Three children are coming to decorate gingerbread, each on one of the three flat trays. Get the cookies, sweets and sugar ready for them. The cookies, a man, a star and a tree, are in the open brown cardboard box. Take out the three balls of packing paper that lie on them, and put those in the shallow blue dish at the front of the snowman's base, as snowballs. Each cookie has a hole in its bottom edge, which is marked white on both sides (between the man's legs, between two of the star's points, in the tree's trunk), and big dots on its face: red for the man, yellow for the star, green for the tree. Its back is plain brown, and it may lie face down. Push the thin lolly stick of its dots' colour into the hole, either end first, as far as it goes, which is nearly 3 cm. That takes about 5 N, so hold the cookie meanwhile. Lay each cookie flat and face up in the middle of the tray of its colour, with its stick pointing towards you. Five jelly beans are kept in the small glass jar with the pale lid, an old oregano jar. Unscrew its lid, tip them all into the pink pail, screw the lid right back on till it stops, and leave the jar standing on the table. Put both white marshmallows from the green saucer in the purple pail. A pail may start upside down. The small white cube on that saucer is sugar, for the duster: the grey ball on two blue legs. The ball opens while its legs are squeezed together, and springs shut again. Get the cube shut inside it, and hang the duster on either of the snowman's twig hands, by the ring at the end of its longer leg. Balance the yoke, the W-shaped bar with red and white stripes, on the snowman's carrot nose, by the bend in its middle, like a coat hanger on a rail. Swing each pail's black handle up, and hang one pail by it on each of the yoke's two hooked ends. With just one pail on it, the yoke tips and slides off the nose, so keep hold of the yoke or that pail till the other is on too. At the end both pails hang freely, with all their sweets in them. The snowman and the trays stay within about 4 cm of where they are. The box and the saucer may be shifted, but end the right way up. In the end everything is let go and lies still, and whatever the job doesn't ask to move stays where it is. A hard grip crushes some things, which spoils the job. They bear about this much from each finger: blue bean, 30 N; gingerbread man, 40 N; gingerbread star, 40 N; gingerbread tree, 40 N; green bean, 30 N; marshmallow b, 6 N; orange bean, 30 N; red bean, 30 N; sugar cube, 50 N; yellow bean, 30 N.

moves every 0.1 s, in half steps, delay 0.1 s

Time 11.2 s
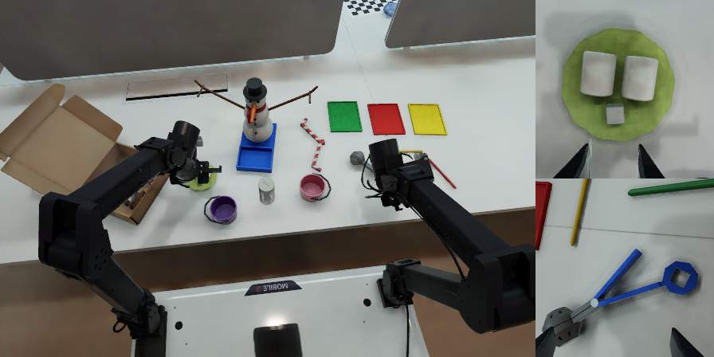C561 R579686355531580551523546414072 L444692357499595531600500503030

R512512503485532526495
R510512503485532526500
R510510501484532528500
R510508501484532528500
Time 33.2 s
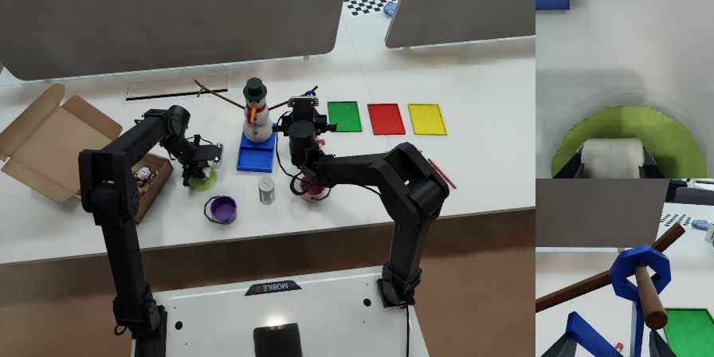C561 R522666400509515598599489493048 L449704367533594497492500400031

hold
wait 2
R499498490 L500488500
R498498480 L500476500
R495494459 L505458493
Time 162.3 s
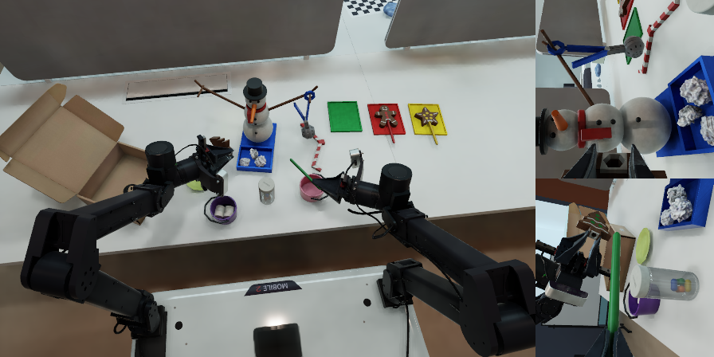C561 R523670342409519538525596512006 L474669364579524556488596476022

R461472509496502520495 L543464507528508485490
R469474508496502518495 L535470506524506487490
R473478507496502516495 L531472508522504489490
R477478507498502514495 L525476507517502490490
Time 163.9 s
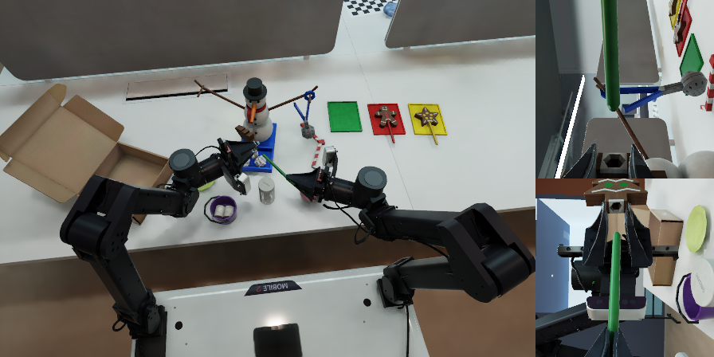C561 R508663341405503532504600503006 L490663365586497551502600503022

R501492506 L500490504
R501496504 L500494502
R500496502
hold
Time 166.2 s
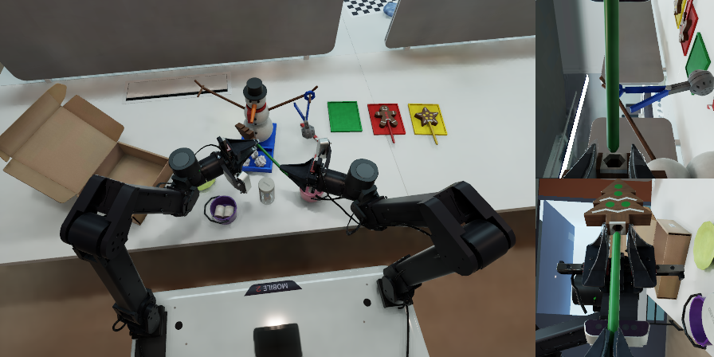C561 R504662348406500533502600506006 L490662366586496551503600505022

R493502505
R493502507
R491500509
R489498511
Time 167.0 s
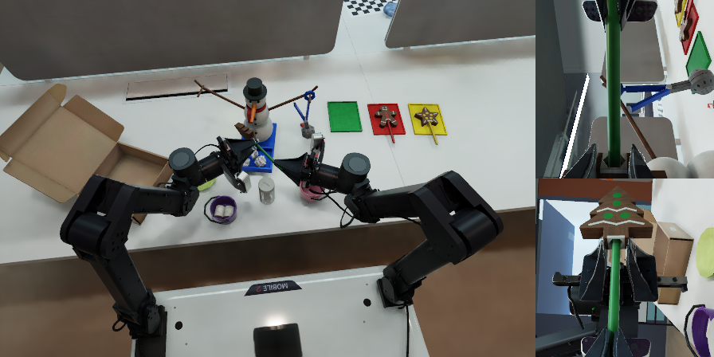C561 R500662352405500532502600506006 L489662366586495552503600505022

R491500511 L502500496
R488500513 L505500493
R493500511 L509502491
R493500509 L512502487500506502490
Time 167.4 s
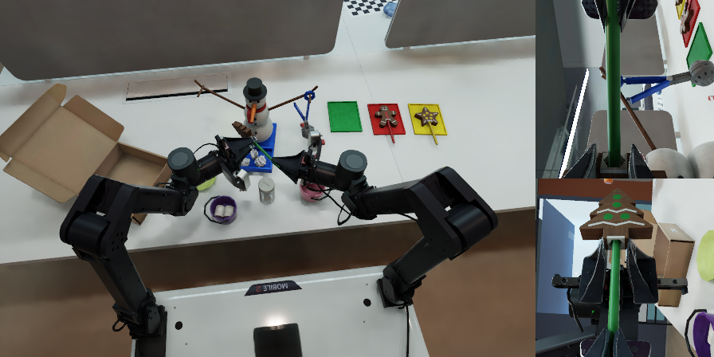C561 R499662353405500532502600506006 L488661367584495554502600505022

R493500509 L510500487500506502490
R495500507 L509502489500506502490
hold
hold
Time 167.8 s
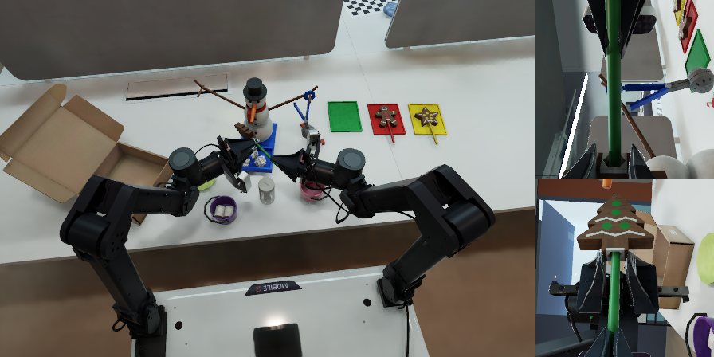C561 R498662354405500532502600506006 L489662366586496552502600504022

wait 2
R500500500
R502500498
R502500496 L500500498500502500514
R505500495 L500500498500502500514
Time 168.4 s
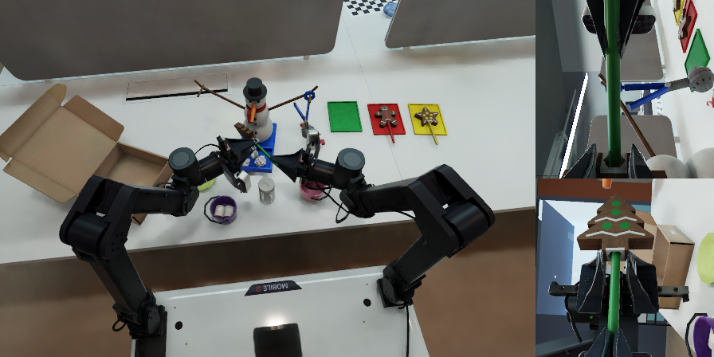C561 R498662354405500532502600506006 L490662366586496551502600505023

R505500495 L492500497500500500511
R505502495 L472500511498488498500
R504502497 L459500503500488498500
R504500497 L450498496500490498500
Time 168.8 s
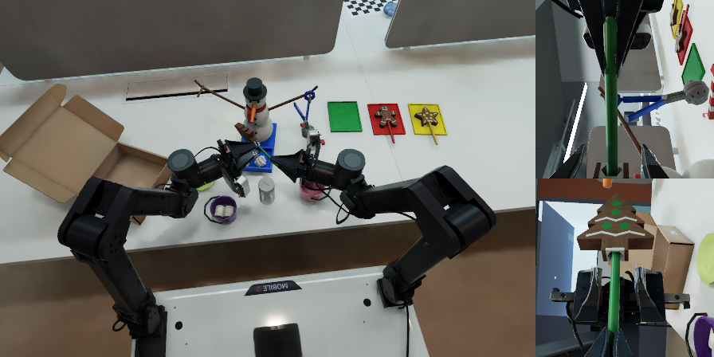C561 R498662354406500533502600506006 L489663362588497547502600504034

R513502494503502494495 L456494497502490498500
R521504491503506488495 L466494502502490498500
R536508484507510479495 L477496509500490498500
R551514480508514469495 L484496514500490498500
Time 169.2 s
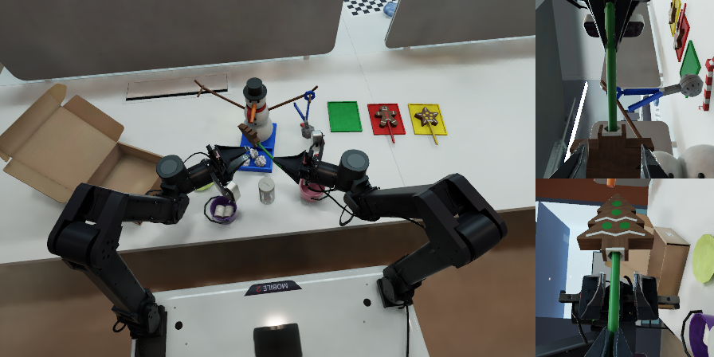C561 R501662352406503535506600508006 L484662359588497547502600504034

R559520479511516463495 L488496517500490498500
R561526479509518459495 L488496517500490498500
R562532488507516459495 L486496516500490498500
R561536495507514459495 L486496516500490498500
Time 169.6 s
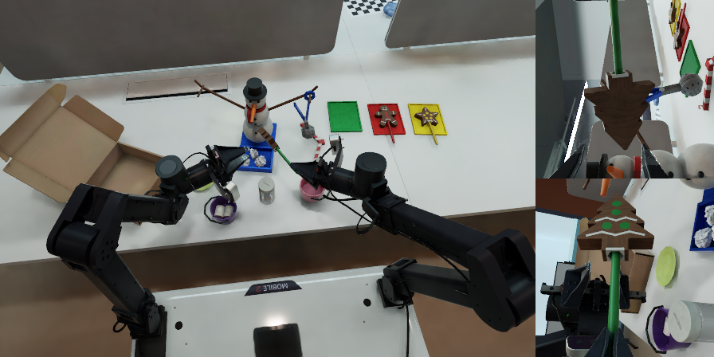C561 R512662348413519545528595514006 L484662360588496548502600504034

R559540509505512456495 L490498513500492498500
R560536524507512457495 L495498507
R559538529507510459495 L497500506
R559538531507508459495 L498502504
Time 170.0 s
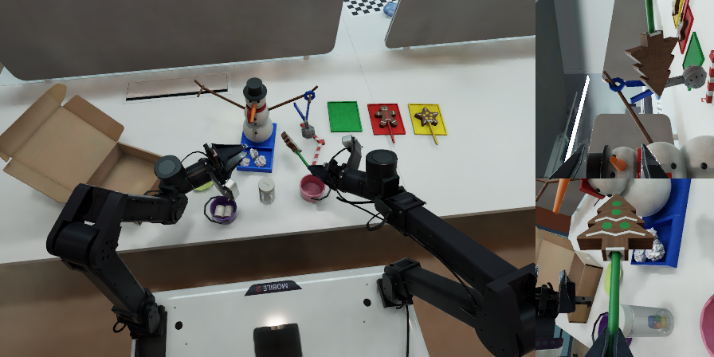C561 R525670352428541556557581514006 L482662361586495551502600505034

R559536531505508458495
R559536531507508459495
R558536533507508459495
R558534533507508459495
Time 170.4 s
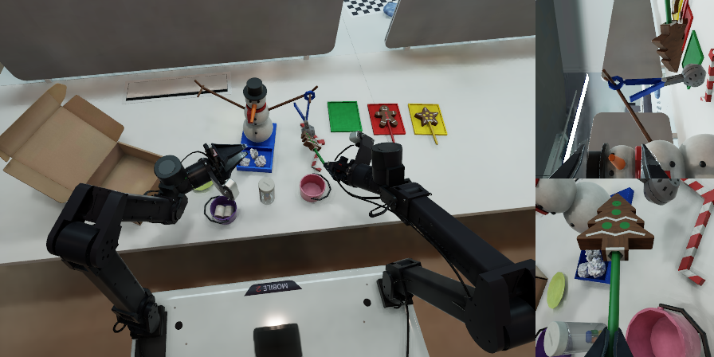C561 R535675357442554561574566513006 L482662361586496551502600504034

R558532535507508459495
R558532537507510461495
R551532545508508465495
R544528552512508469495
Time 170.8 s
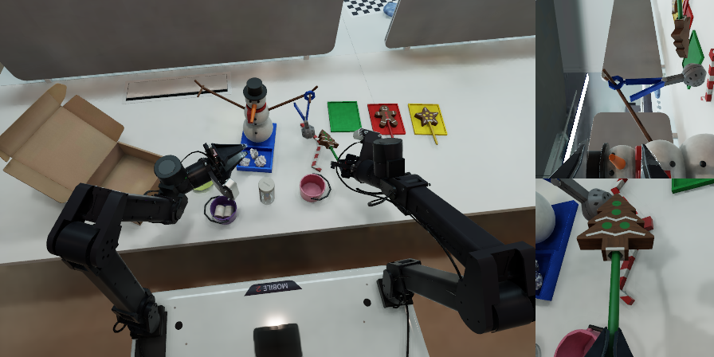C561 R546682364461565566589544510006 L482662361586496551502600505034

R533520560517506474495
R528516568519506478495
R525516572521506480495
R525514572520506482495
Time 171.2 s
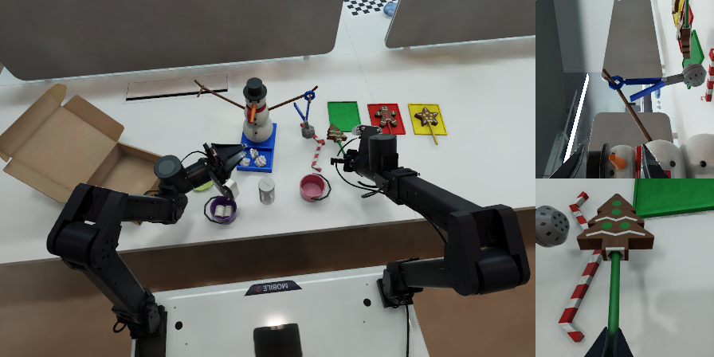C561 R552689375475565572596527509006 L482662361586496551503600505034

R527514572520506482495
R525514572521506480495
R526514570521506480495
R526512568518506482495
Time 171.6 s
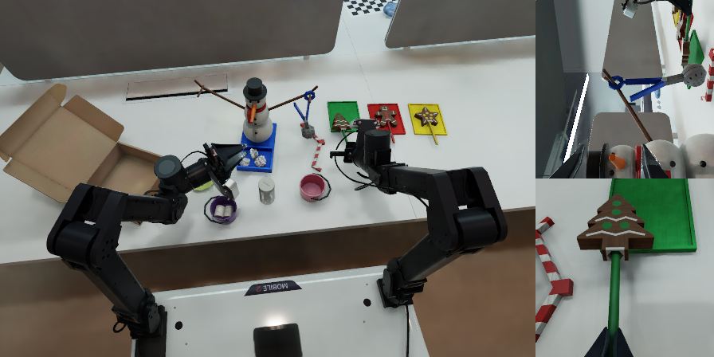C561 R557694387485559579599514508006 L482662361586496551502600505034

R516504546514504488495
R514506536511504491495
R514510534511504491495
R514512534511504491495
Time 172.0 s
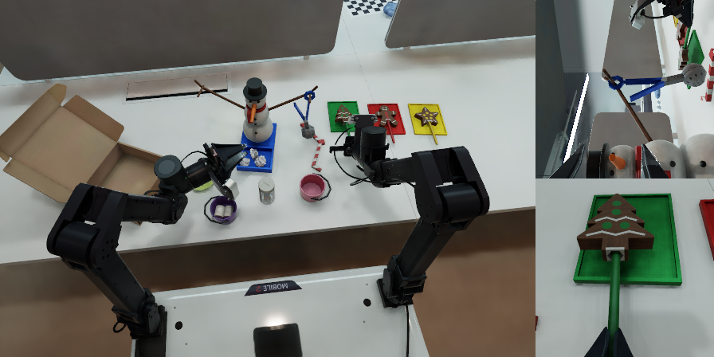C561 R560698396492554584600504506006 L482662361586496551503600505034

R511506526509502495495
R508506515506502497495
R505510509
R503514506
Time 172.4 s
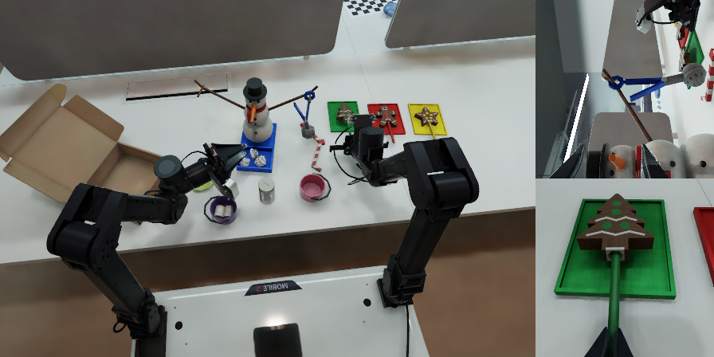C561 R562700399495552585600501505006 L482662361586496551503600505034

R501514504
R503512504
R503508504
R502508502
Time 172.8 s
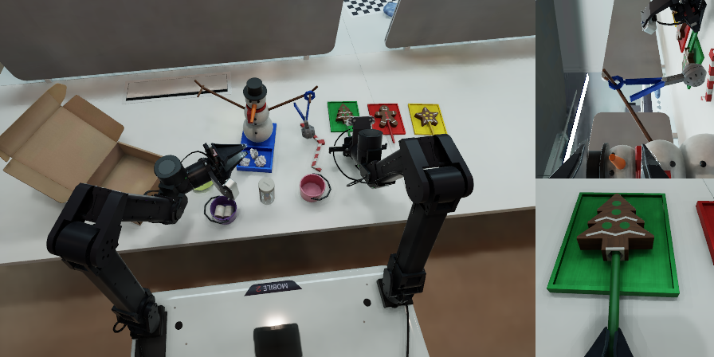C561 R562703400495552586600501505006 L482662361586496551503600505034

R502508502
R502506500
R502504498
R502504498500500500517
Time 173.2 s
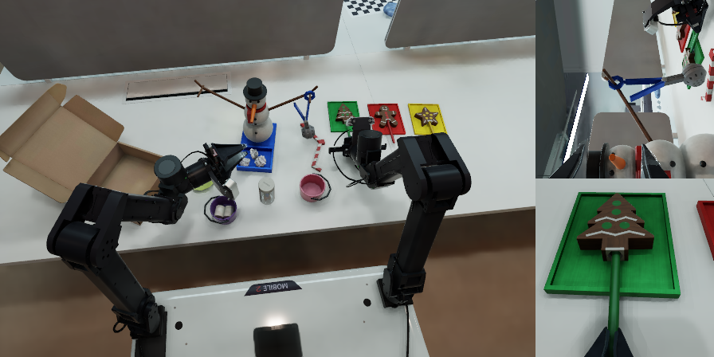C561 R562703401495551586600501505006 L482662361586496551503600505034

R502504498500500500517
R502504498500500500512
R502504498
hold
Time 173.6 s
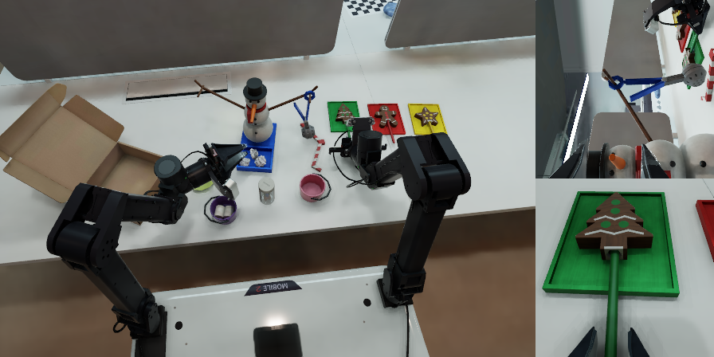C561 R562704400495550586600501505022 L482662361586496551503600505034

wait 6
R498488500 L480504496498502498500
R498478500 L461510489497506496500
R493460495496500500500 L445508485494506497500
R485448490494500499500 L444502483494506501500
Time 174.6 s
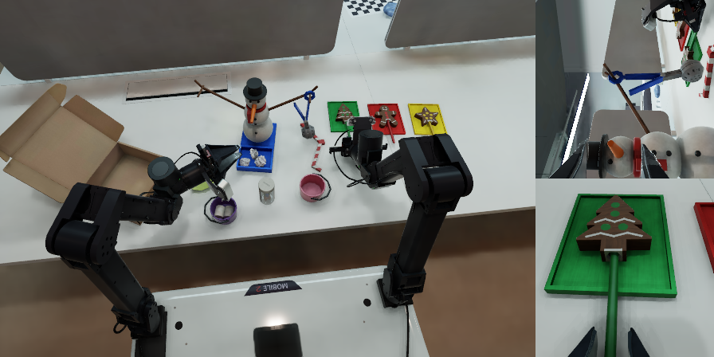C561 R562700400495551586600501506022 L475663361586495550504600502034

R470456478486498496500 L441496485
R462472467480498496500 L441500487498502504500
R453486456474498495507 L443502489500500502500
R451490454472498497507 L447500491504500502500
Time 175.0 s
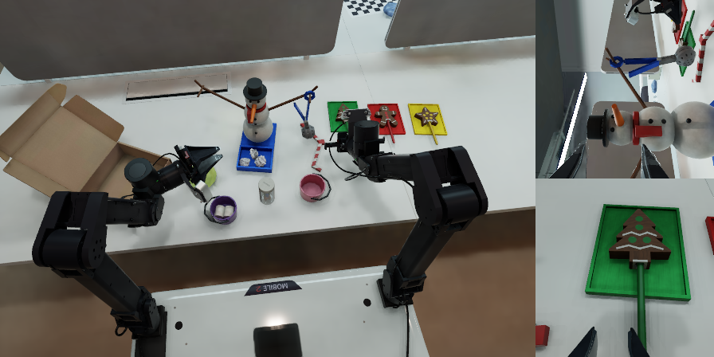C561 R554693395493559581600499509025 L463662360586496551503600502034

R450490451470498494508 L463500493
R452488450470498494505 L479500493502500500500
R450488449472498495506 L493502495
R452488450472498495500 L499502496
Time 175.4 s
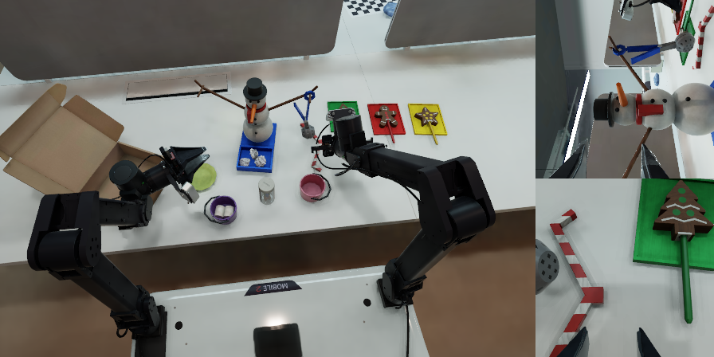C561 R544690388492570571599498513033 L457662359586495552502600505034

R452488450470498494505 L500504496
R454486448473498493500 L500504496
R454488448473498493505 L500504496
R454490448471498492500 L502504496
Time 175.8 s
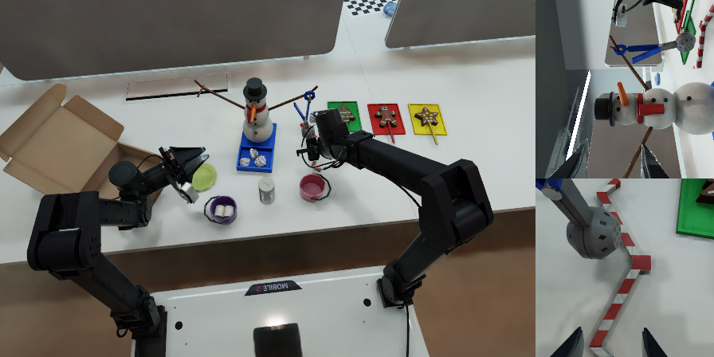C561 R532687378492582556598498518040 L457662359586495551503600505034

R454490448471498492506
R454490446471498492505
R455490444471498492506
R455488444471498492500
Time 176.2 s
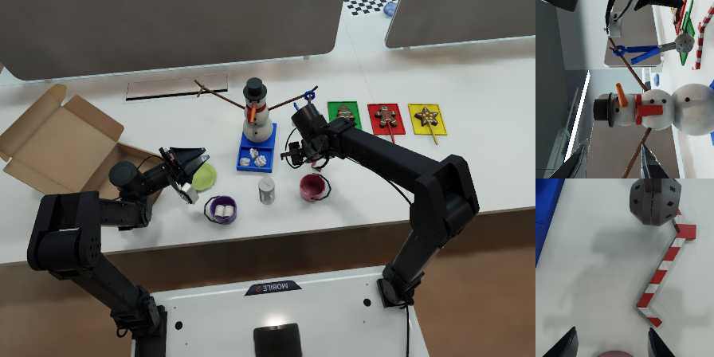C561 R522684371493590544598497521047 L457662359586495551503600505034

R453488444471496492505
R453488444471496492500
R455488444471496492506
R457486442471496492500
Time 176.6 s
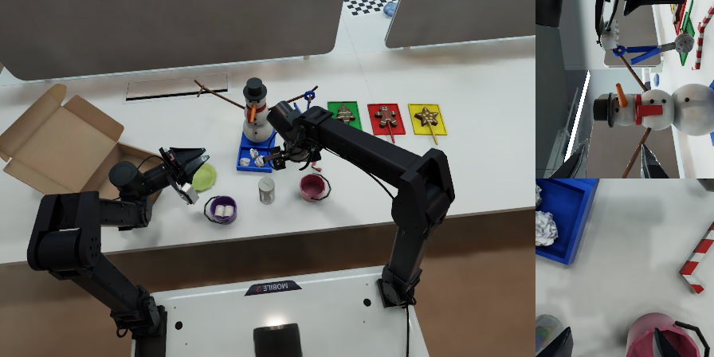C561 R511681363494596528597498525053 L457662359586495551503600505034

R459486444471496490510
R464488447475498491508
R477492457479498493500
R484492464483498494500
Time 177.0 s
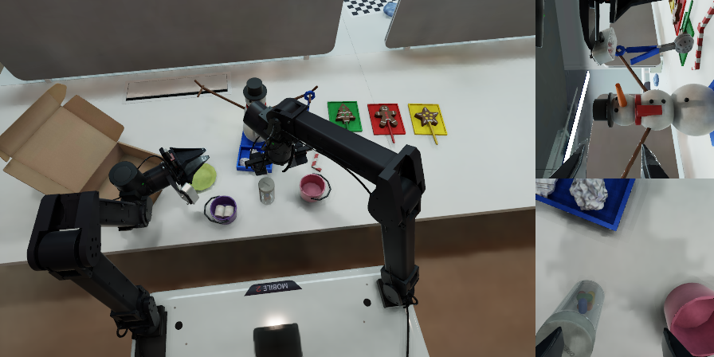C561 R501679354497599512596500529064 L457662359586495551503600505034

R488492470485500494500
R489492472487500494500
R493492475489500495500
R497494477491500495500
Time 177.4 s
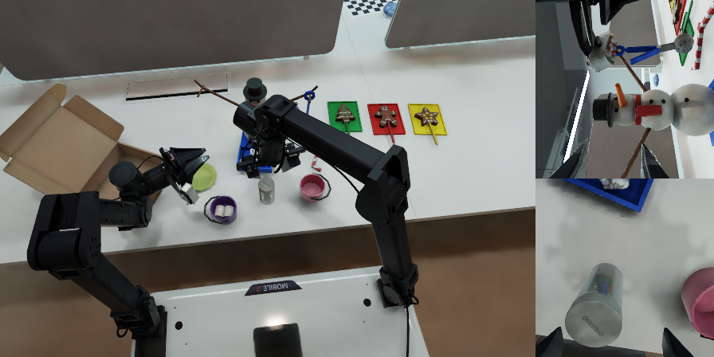C561 R497678351498600505595501530064 L457662359586495551503600505034

R498496480493500495500
R498494482493498495500
R496494481491498495500
R497494479491500495500
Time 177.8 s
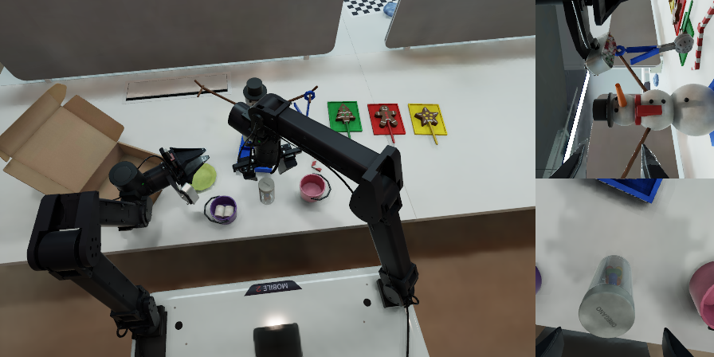C561 R495677349498600503595501531064 L457662359586495551503600505034

R502496482493500495500
R506496487497500496500
R507496491
R507498493
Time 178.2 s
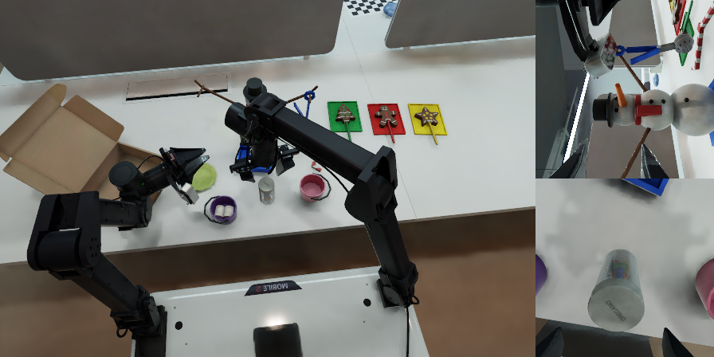C561 R494677348499600500595501531064 L457662359586495551503600505034

R507498493
R509496493
R507498495
R504498497
hold
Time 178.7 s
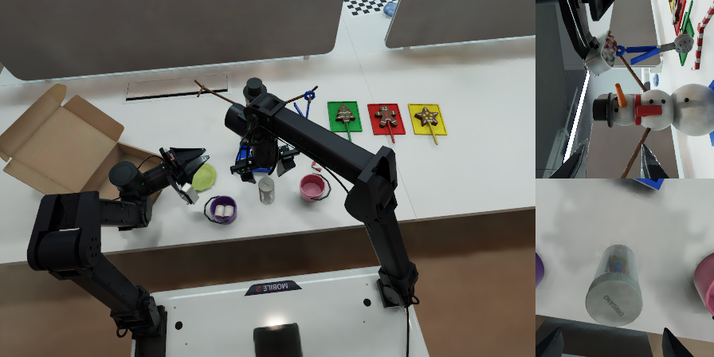C561 R495677347500600499595500531064 L457662359586495551503600505034

hold
hold
hold
R500512502
R498524502
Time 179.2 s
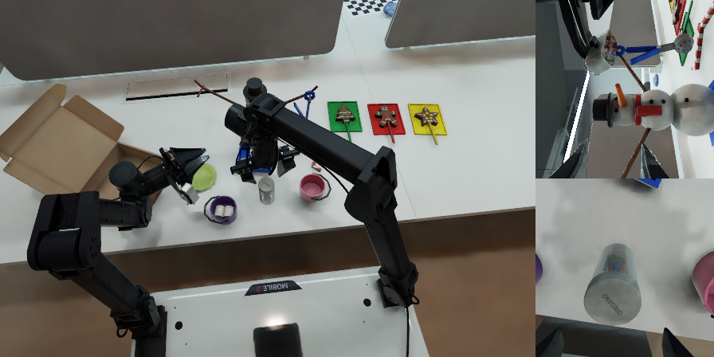C561 R495677347501600499595499531064 L457662359586495551503600505034

R498518502
R496514503
R498516504
R498518504
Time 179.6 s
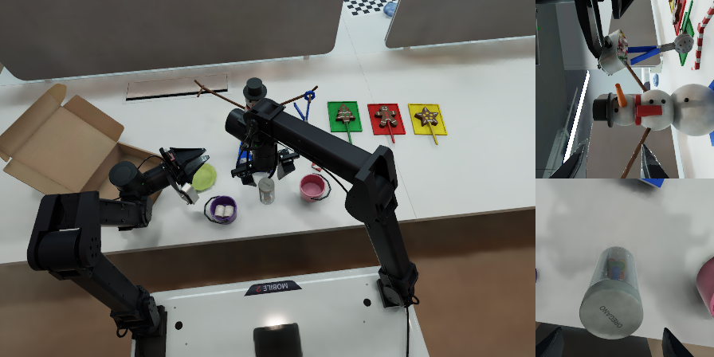C561 R495681347501600499595499531064 L457662359586495551503600505034

R498516504
R498514504
R498510504
R498508504
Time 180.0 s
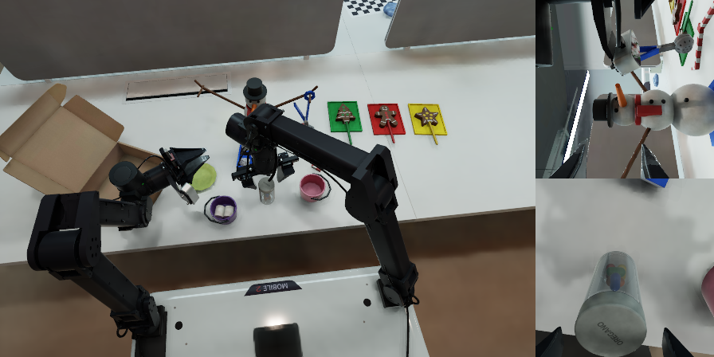C561 R495684347501600499595499531064 L457662359586495551503600505034

R500510502
R500508502
hold
R500498504500500500460
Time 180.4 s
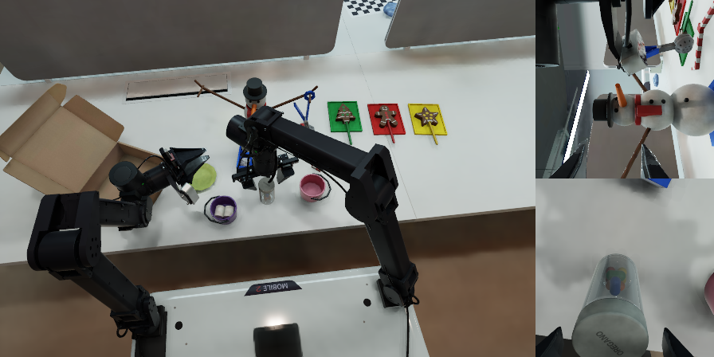C561 R495686347501600499595499531064 L457662359586495551503600505034

R500498502500500500460
R500500502500500500460
R502502500500500500460
R502502500500500500460
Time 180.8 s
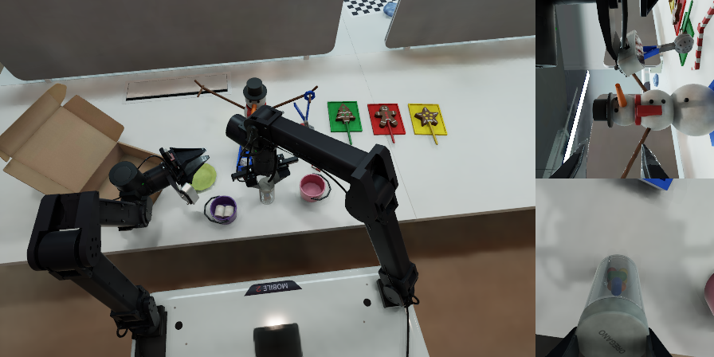C561 R495685347501600499595499531043 L457662359586495551503600505034

R500502500500500500460
hold
hold
hold
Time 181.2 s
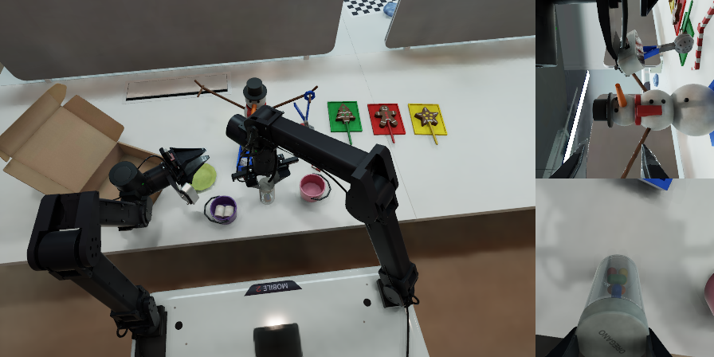C561 R495685347501600499595499531043 L457662359586495551503600505034

hold
hold
hold
R500484502 L504498500496500500500
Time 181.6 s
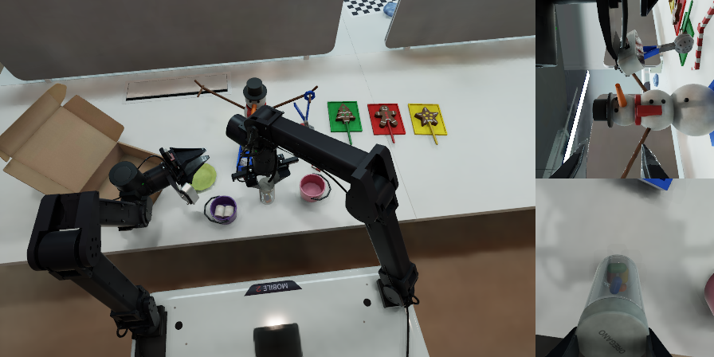C561 R495685347501600499595499531043 L457662359586495551503600505034

R502470502502500502490 L508498501490498499500
R505450511506500513490 L516496504478494495506
R506436519509498523490 L521496507469490490506
R503426529514498532490 L525496507463490489507
